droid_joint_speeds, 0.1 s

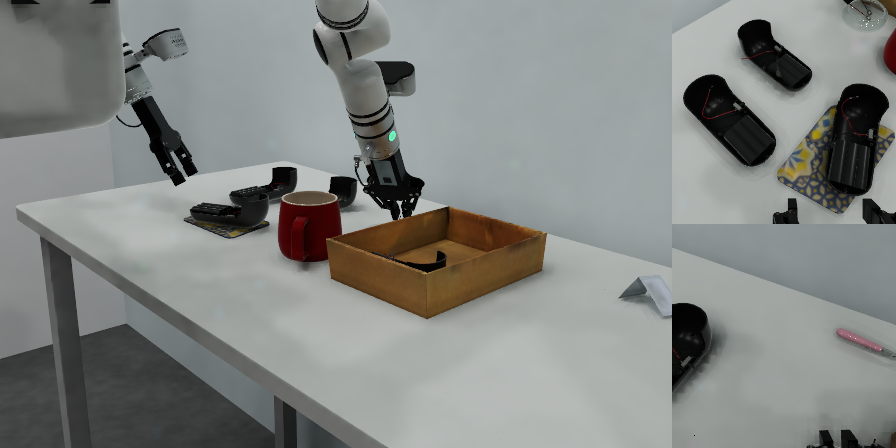R joints 65 111 -148 -37 51 30 37, 527 -56 42, 53 18 -83, 40 -92 5, 12. L joints -17 -67 131 86 -88 -39 38, 347 274 77, 30 -36 -88, -76 -65 1, 62. Camera -302 -812 362, 65 71 -29, 74 -68 0

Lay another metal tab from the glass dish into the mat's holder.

[0.16, 0.33, 0.18, 0.77, 0.57, -0.22, -0.77, 0.83, 0.26, 0.20, -0.10, 0.07, 0.08, 0.17, -0.46, 0.00]
